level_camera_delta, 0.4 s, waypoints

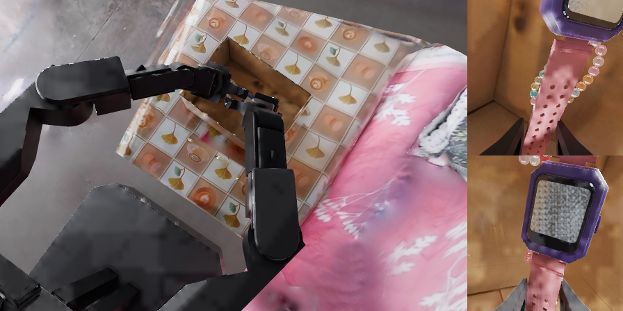R 92 860 301, 25 88 40, 30 -46 83, 25. L -33 875 395, 31 88 35, -31 45 -84, 25. Camera 947, -1 98 19, 100 1 0

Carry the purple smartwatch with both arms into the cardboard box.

R507548495497503498494 L506536494500501501493
